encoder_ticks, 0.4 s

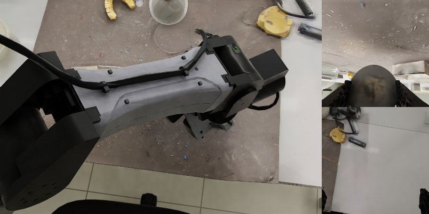R joints -12 77 99 -83 -7 -12, 281 -347 307, 48 2 -88, 3 -100 -1, 94. L joints -61 130 100 -68 -42 72, 297 17 48, 53 43 -74, -67 74 -5, 45. Camera -6 3 715, 35 2 -94, 1 -100 -2
1906,2926,3172,1101,1970,1909,94,1358,3529,3180,1272,1570,2867,45

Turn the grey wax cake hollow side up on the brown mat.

1906,2926,3172,1101,1970,1909,94,1335,3577,3207,1164,1446,2778,44
